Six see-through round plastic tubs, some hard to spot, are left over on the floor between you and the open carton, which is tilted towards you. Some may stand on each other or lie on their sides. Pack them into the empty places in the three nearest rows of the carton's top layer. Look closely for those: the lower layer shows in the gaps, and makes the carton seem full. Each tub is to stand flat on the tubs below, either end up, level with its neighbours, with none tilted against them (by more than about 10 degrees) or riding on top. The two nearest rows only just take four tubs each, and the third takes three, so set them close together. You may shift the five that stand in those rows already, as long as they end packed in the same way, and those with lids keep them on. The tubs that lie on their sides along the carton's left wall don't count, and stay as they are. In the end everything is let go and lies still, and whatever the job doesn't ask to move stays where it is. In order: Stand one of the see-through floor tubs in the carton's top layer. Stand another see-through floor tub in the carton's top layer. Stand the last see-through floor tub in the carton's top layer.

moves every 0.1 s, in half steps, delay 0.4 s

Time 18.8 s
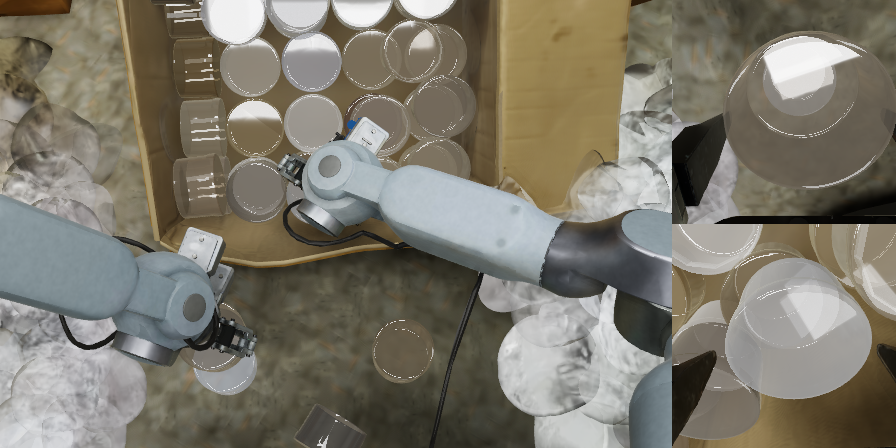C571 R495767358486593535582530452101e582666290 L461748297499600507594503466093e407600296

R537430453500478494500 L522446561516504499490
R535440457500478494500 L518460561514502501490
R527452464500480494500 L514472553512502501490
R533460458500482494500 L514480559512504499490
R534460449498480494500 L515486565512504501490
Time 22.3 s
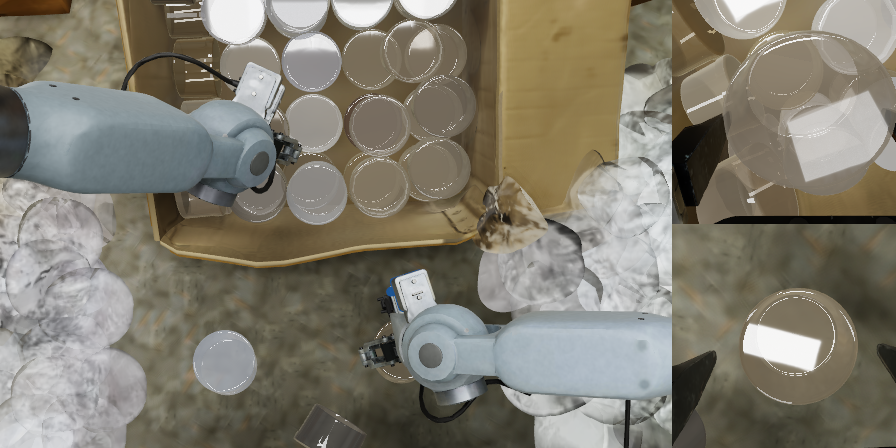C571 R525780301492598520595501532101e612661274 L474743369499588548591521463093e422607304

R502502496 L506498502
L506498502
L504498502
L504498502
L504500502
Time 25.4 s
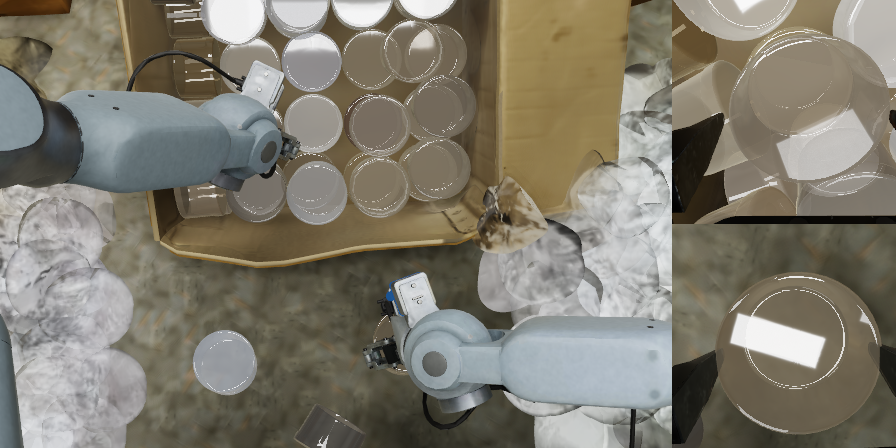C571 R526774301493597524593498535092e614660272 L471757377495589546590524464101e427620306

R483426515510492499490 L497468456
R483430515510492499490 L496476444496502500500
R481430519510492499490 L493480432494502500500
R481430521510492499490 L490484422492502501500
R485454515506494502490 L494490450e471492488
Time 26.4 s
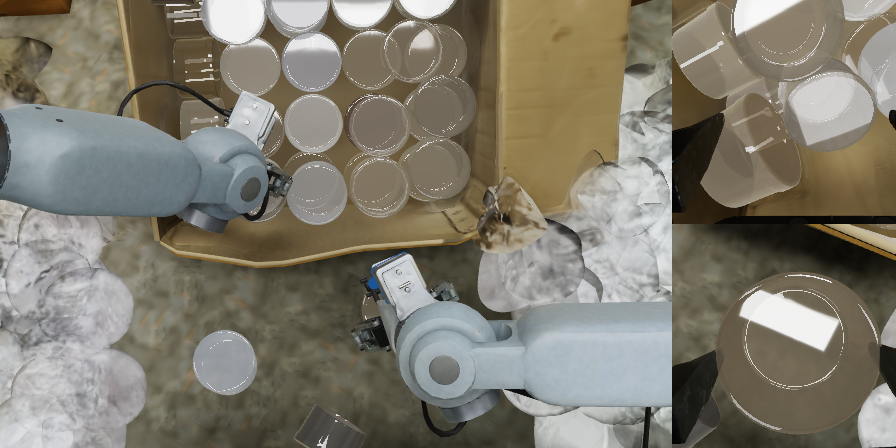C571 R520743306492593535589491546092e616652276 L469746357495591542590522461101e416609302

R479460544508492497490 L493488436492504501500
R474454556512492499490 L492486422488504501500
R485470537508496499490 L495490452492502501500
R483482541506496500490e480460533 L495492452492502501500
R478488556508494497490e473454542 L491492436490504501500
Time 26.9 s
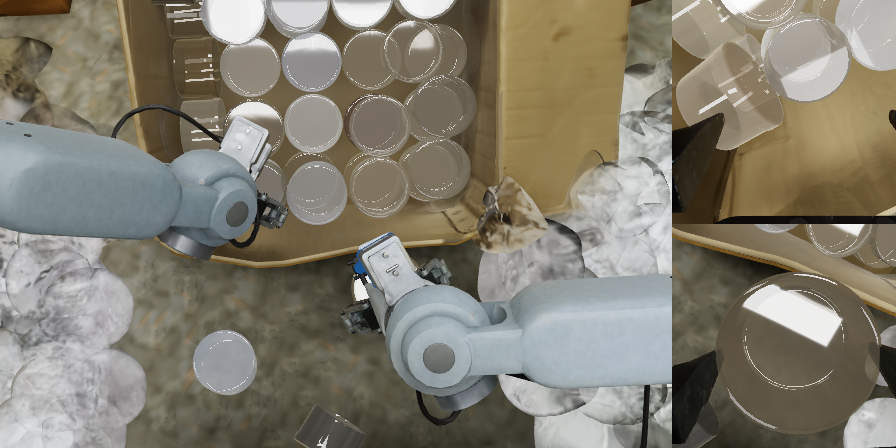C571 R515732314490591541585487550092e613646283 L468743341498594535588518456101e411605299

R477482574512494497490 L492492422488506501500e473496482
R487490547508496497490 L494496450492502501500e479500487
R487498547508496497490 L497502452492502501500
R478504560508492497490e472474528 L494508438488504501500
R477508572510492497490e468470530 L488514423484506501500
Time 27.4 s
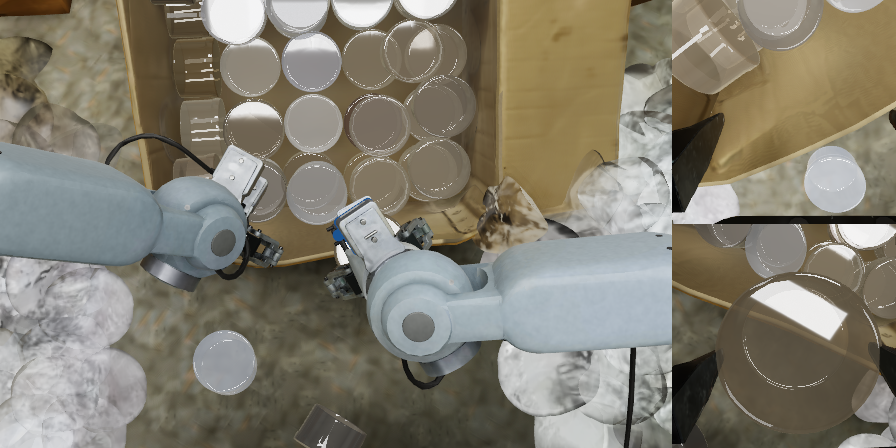C571 R510726325489588547583482553092e608639290 L467740326498596527586515452101e407602296

R490502551508498497490 L491508453490504501500
R489508545506498498490 L489522459490504501500
R480514556508494499490 L486538451488506501500
R479516570510494497490e468488522 L481550437486506501500
R491512543506496498490e473480520 L487530461490502501500e492524497
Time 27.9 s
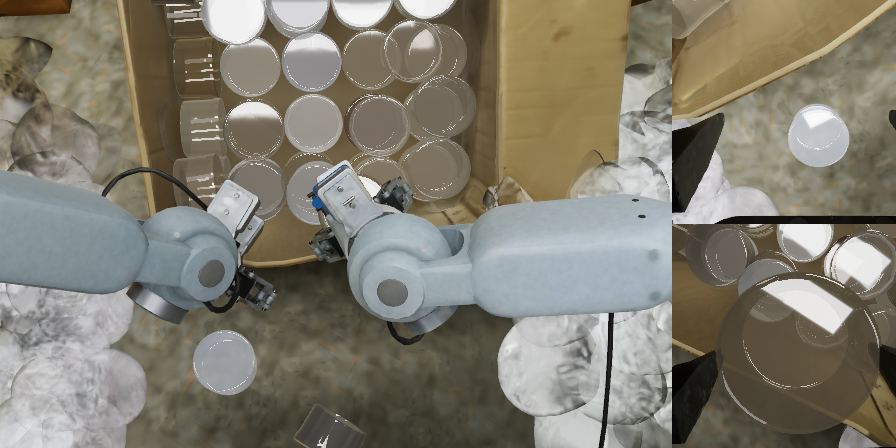C571 R505727337488585551580478556092e602635295 L466742313499598518585510448101e403603295

R487510545508496497490 L486538471490502501500
R482516557508494497490 L486552475490504501500
R477520566510494497490 L481568463486504501500
R491514543506498498490 L486544475492502503500
R489518539504498498490 L485546483494502502500
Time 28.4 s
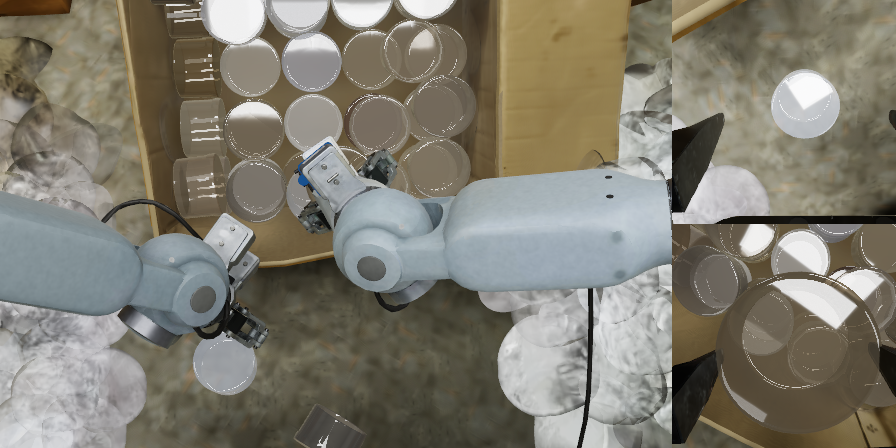C571 R501731348486582556577474558092e596634299 L464750303500600509582505443101e403608295

R482520551504496500490e465492517 L489558483494502500500
R482524555506496498490e459492519 L482568479492502503500
R493512545506500498490 L487546485
R494512532 L489538493
R492516529 L494538494
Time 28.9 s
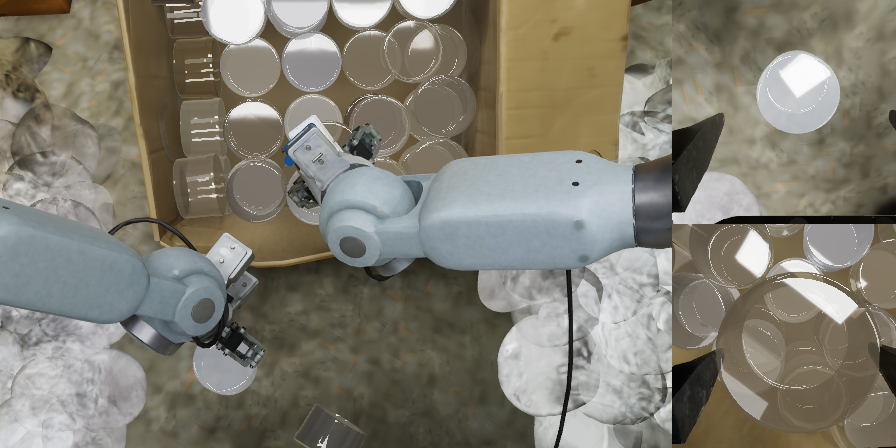C571 R495735360484579559574471561092e590635302 L462764296500600502580501440101e405616297

R492516529502498500490 L491538493e527514514
R494512525 L494532494498500500500e529506516
R497508516 L490522499
R497508512 L490518501
R497510512e486496505 L494516498
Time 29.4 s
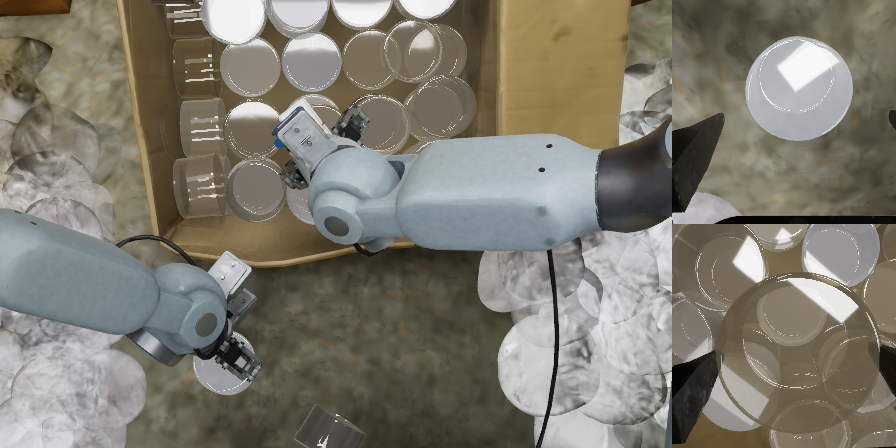C571 R493739368484578560573468560092e584635304 L461774294500600500580500440101e408623298

R499510510e486496505 L498514498e525500512
R499506510 L496514498e529496514
R499504512 L494512500
R497506512 L492512501
R499506508 L496512500
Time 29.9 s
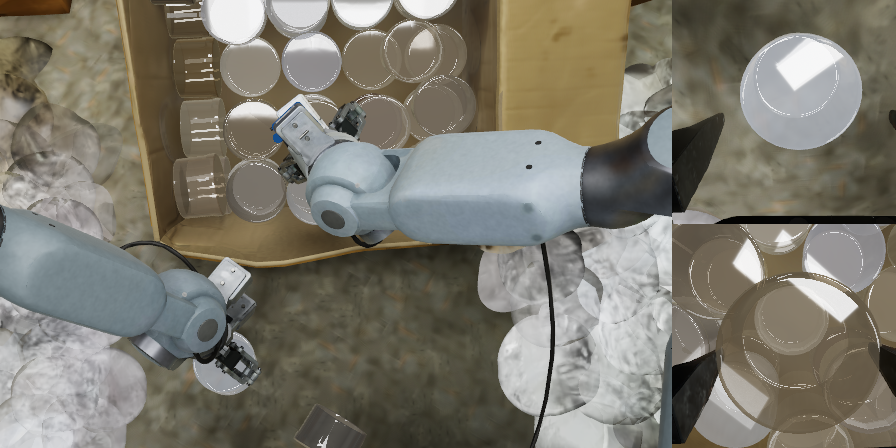C571 R492742371484578561573468561092e582636305 L460778293500600499580499440101e412625300

R498502506 L496508498e517498507
R498500504 L496502500e517494507
L496500502
L496500500
hold
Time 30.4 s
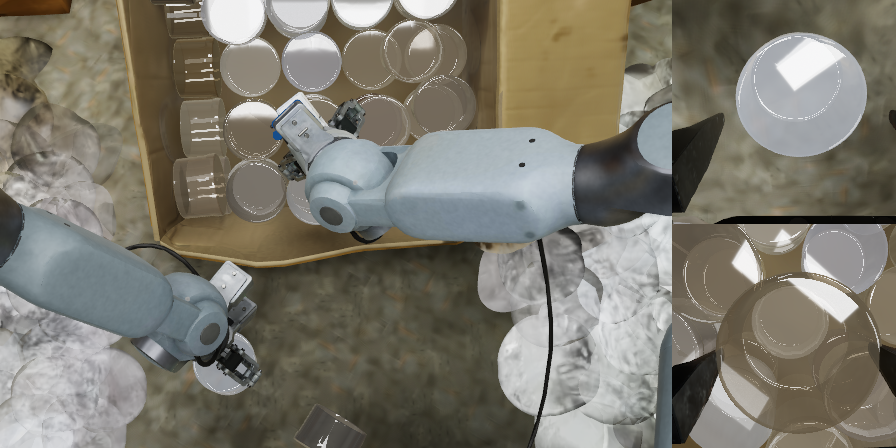C571 R492743372484578561573468560092e580636305 L460781293500600499580499439101e416626302

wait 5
R500504504 L500512502
R501510508 L500524502
R501518510 L500534500
R501522512 L502538500e531524508
R501532516 L502532502e533518510
R503540520 L498526502
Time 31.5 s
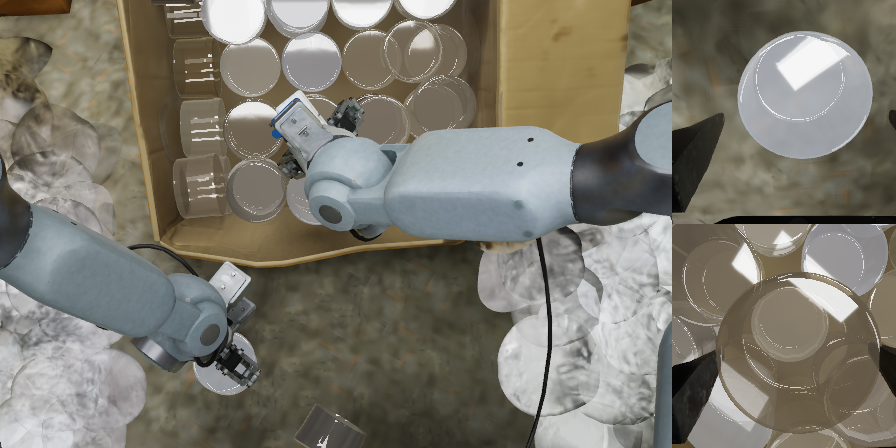C571 R492744374483578561573468560092e579637305 L459783293499600499580500440101e419626303

R505544520498500502490 L496514502500500500475
R506542522e497536490 L500506500500500500475
R507536520e497536490 L500502500500502500481e517496507
R505532514498500502490 L500502502500502500484e519496507
R503522512 L500490502500500500484
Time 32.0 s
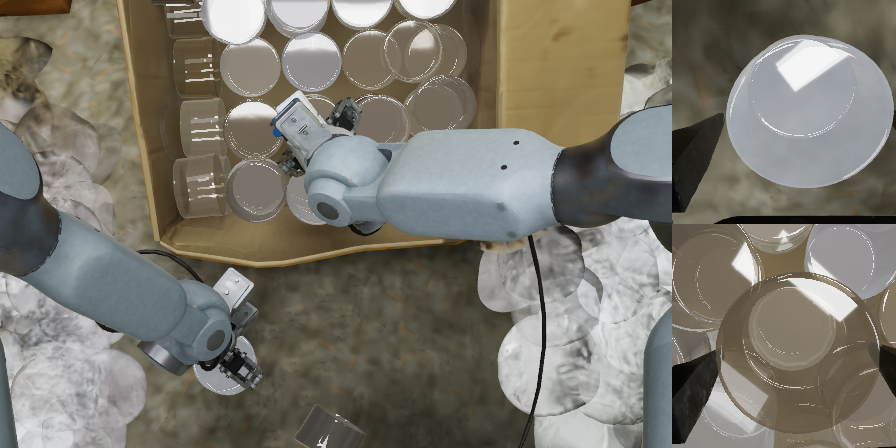C571 R491752377482578560573469561092e576640305 L459790293500600499580500440095e423631304

R505516512 L502478502500500500484
R502510506500500498514 L502470500
R500506500500500498510 L500470500
R502496496500500500508e510510493 L500460498502498500490
R503490492e516508493 L500452500
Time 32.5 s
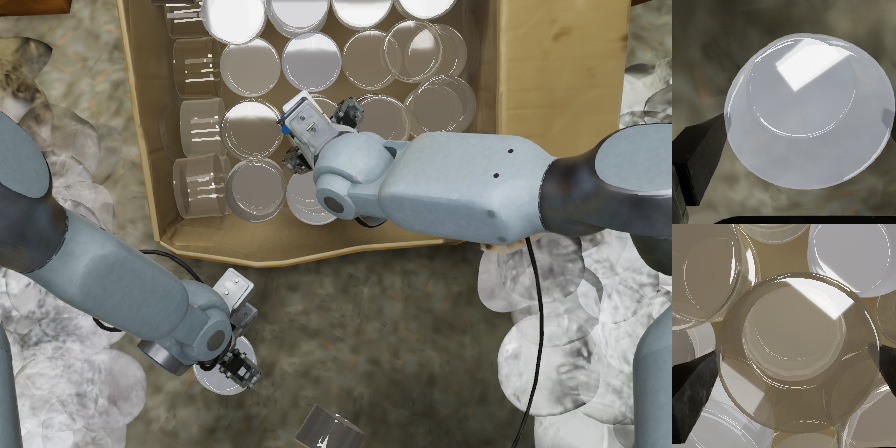C571 R492758381481578560573470562092e575646303 L460788293500600499579500439092e424628305

R503478484 L504438498502498500490
R498468478 L506428500504498500490
R497476484 L506450500
R506476472496504500500 L510450501504498498490
R517472455490508501500 L508438503508496497490
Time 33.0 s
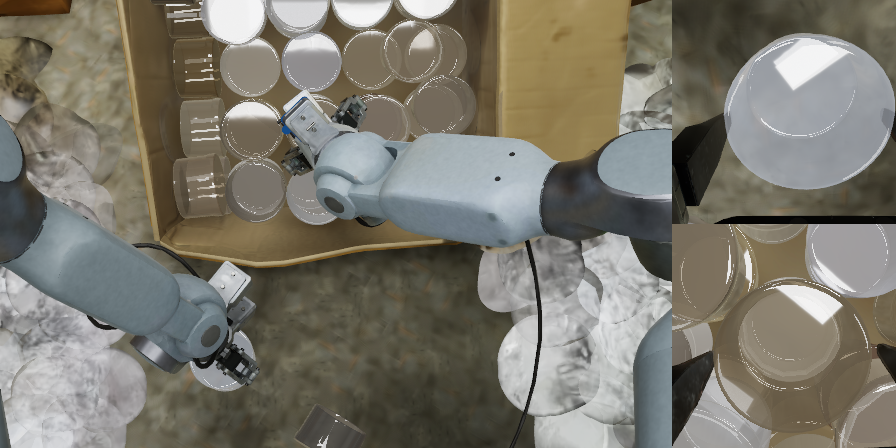C571 R492757380481578560573470561101e577646303 L460777294499600500580501440092e422620304

R511472461492506503500 L510444505506496498490
R513472457488510503500 L510444503506496498490
R524476440482514501500 L511436509508496497490
R520474448486512503500 L511444507506496498490
R520476448484514503500 L513442511508496497490e472464480
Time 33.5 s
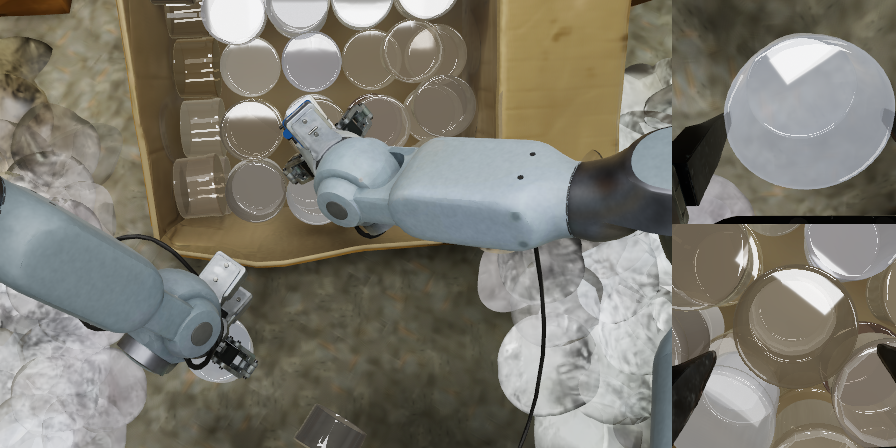C571 R494750373483580558575473560101e583644302 L461763294500600505582503443092e417608302

R526478440480518503500e524476498 L513434517510496497490e468460474
R517480457484514503500e516470503 L513444513508498497490
R521480456486514501500 L513446519506498498490
R530482446480518501500 L512440527508496497490
R521484456484514503500 L512448529508496497490
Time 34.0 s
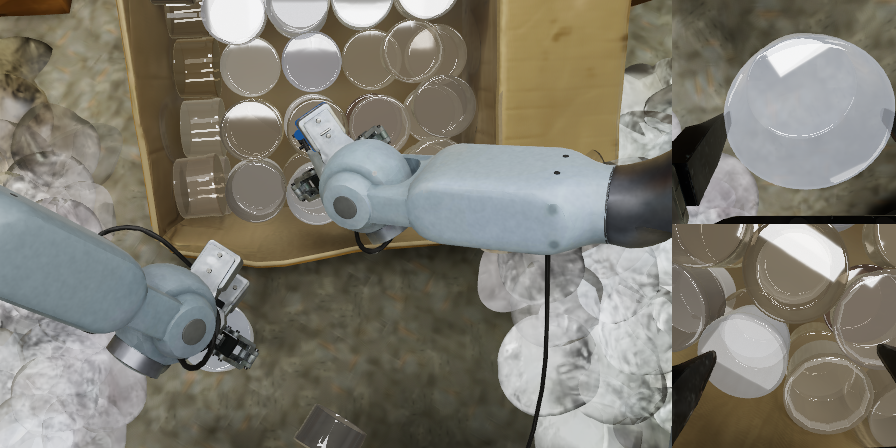C571 R501746359489588546584483551101e590641300 L462749297501599512584505447092e413599299

R517482459486514503500 L512454533508496499490
R524484442480518503500e522478494 L513450543510496499490
R519484455484514503500e518476497 L515458541508498497490e483482483
R519488459486514501500 L511464543508496497490e483488485
R520494440480518501500 L512464557510494497490
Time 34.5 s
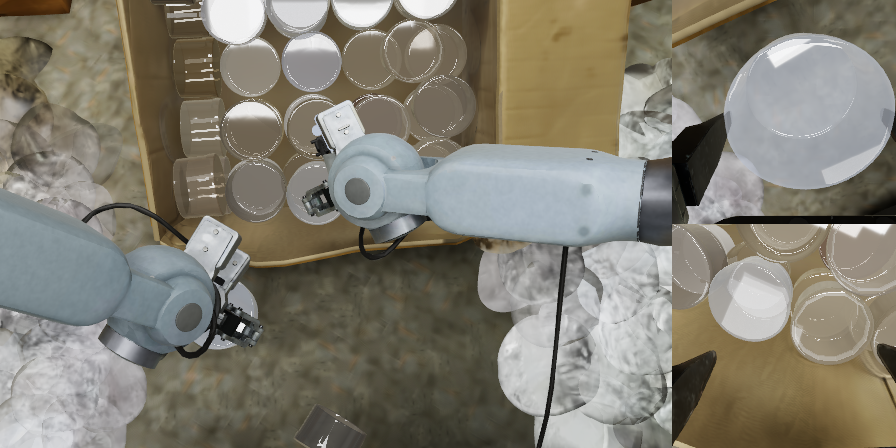C571 R507743348494594534591491541101e594637299 L465737303501599517586507450092e409590294

R513496451486514503500 L512470553508496497490
R505504452486514503500 L510476557508496499490
R501512436478518504500 L511478565508494499490
R500510448482514503500 L510482559508496497490
R497516454484516503500 L510486561510496497490e498508502
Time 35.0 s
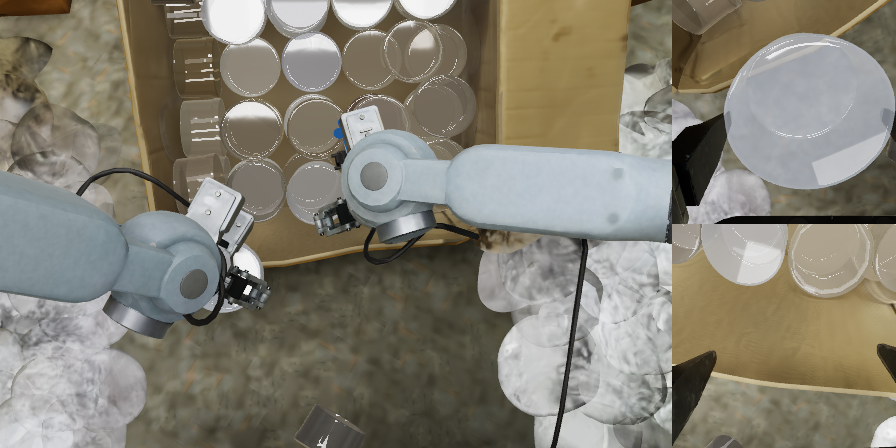C571 R512741336495598521596499528101e598635298 L467728314502597524588509454092e407586291

R492522442480520503500 L511488567510494497490
R493520452484514501500 L510492557508494499490
R491522457484514501500e497538488 L510494557506494500490
R486526449478518504500e499548484 L513496567508494497490
R489526455482516503500 L510496559508496497490
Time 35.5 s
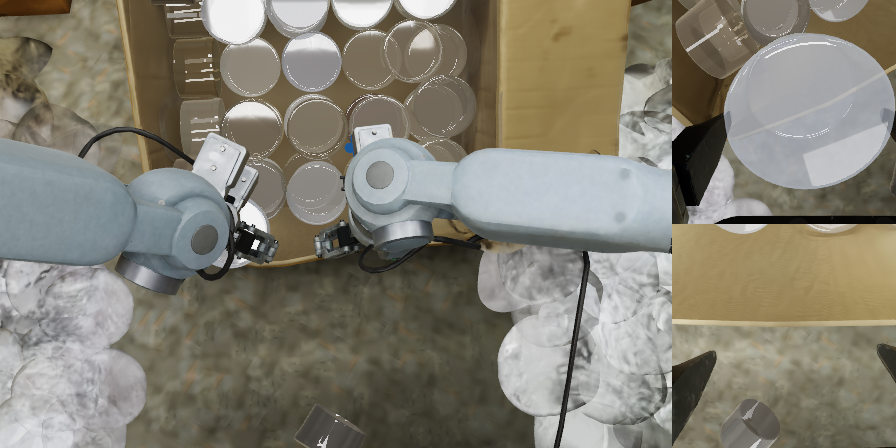C571 R511745322494600505599505512101e599638296 L470724329503595531590511459092e408585292

R489524459484516503500 L510498557508496497490
R486526447478520504500 L515500567508494497490
R491524457482516503500e502544478 L512498559508494499490
R491524459484514503500e504550472 L514498559508494499490
R486528449478518506500 L515500567508494497490e511528515
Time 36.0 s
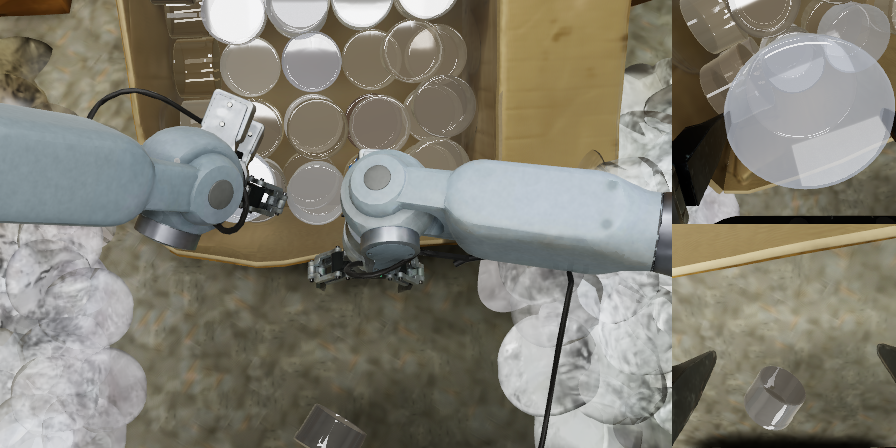C571 R509750311492599492600508498101e599647293 L472724342502593536592512464092e411587294

R491524457482516503500 L512500559506496498490e507526512
R493526460484516503500 L510502557506494500490
R488528451478520504500e503556460 L515502567508494499490
R495526456482516501500e503558456 L514500557506496498490
R491526455482516503500 L514502559506496498490
